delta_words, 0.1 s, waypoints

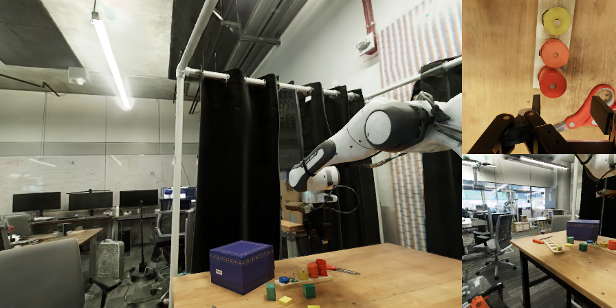R 332 252 932, 0 100 1, -31 -1 95, 54. Camera 369, 1 -14 99, 100 5 0

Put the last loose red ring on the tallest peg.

R right 2 up 8 near 5 tipnear 1 close 1
